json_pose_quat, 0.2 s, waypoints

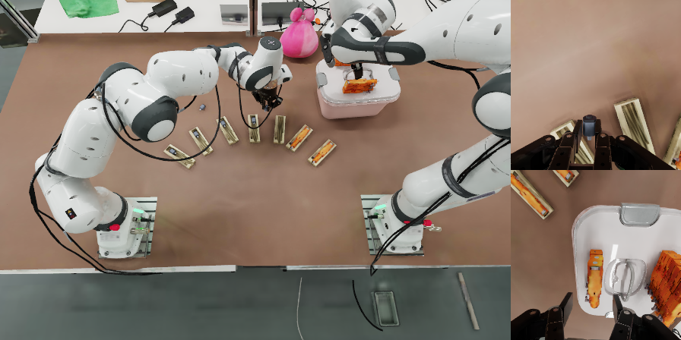R 477 -370 275, 3 -43 -90, 100 8 -1, 53. L 460 -43 73, 1 0 -100, -44 -90 -1, 17. Camera -233 21 1052, 38 -1 -93, -2 -100 0
{"right": {"position": [0.477, -0.370, 0.275], "rotation": [0.158, 0.662, 0.716, -0.152], "gripper": 0.053}, "left": {"position": [0.460, -0.043, 0.073], "rotation": [0.002, -0.974, 0.225, -0.007], "gripper": 0.017}}

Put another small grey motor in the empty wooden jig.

{"right": {"position": [0.478, -0.370, 0.279], "rotation": [0.158, 0.663, 0.716, -0.150], "gripper": 0.052}, "left": {"position": [0.429, -0.104, 0.059], "rotation": [0.001, -0.998, 0.070, 0.001], "gripper": 0.000}}
